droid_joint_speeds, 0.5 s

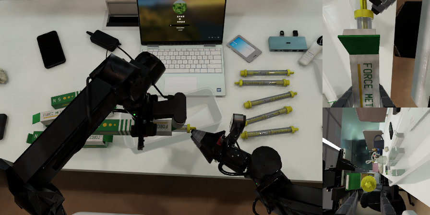R joints 38 87 19 68 -21 90, 269 -20 158, 52 85 -2, -1 -1 -100, 31. L joints -34 105 105 -85 8 55, 287 93 178, -1 -17 -99, -100 -2 1, 32. Camera 3 4 850, 45 9 -89, 5 -100 -7

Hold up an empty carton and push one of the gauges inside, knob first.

[-0.01, 0.00, 0.00, -0.01, -0.01, 0.01, 0.64, 0.00, 0.00, 0.00, 0.00, 0.00, 0.00, 0.69]
